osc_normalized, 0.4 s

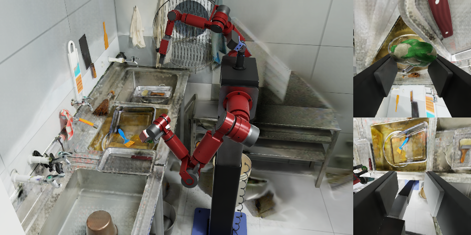R 457 -225 552, 22 17 -96, 1 -99 -17, 36. L 455 212 284, 41 -43 -80, 71 70 -2, 44. Camera 110 1553 1364, 12 -82 -56, -99 -14 0

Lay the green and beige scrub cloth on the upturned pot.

[0.000, 0.000, 0.000, 0.000, 0.000, 0.000, 0.08, 0.197, 0.365, 0.283, 0.010, -0.002, 0.325, 0.14]
